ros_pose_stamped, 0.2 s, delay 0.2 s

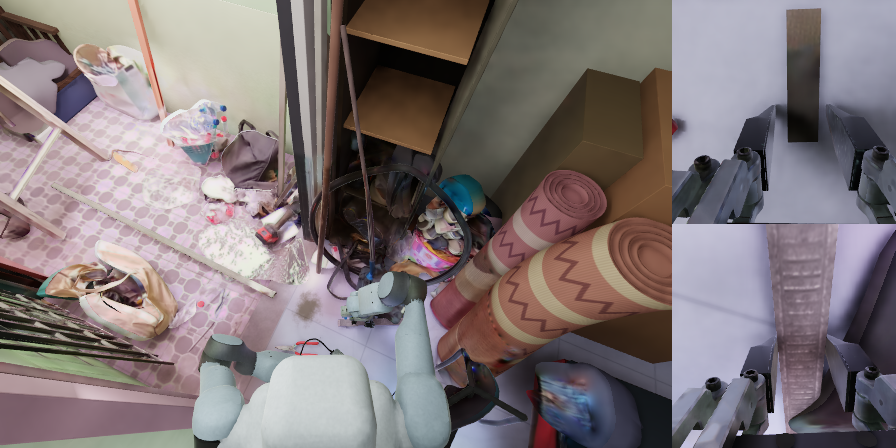R 390 -225 17, 0 -32 -95, 100 -1 0, 32. L 202 -39 12, 18 -14 -97, -65 -76 -1, 33. Camera 26 -12 1563, 49 -3 -87, -2 -100 2
right_pose: {position: {x: 0.3899, y: -0.2253, z: 0.0165}, orientation: {x: 0.702, y: 0.694, z: -0.114, w: 0.113}}
right_gripper: {position: 0.0317}
left_pose: {position: {x: 0.2017, y: -0.0389, z: 0.0124}, orientation: {x: 0.932, y: -0.343, z: 0.108, w: 0.036}}
left_gripper: {position: 0.0329}

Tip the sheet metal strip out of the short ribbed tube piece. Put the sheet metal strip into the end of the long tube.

right_pose: {position: {x: 0.3688, y: -0.2247, z: 0.0191}, orientation: {x: 0.702, y: 0.694, z: -0.114, w: 0.113}}
right_gripper: {position: 0.0262}
left_pose: {position: {x: 0.2006, y: -0.0396, z: 0.0112}, orientation: {x: 0.932, y: -0.344, z: 0.108, w: 0.037}}
left_gripper: {position: 0.0189}
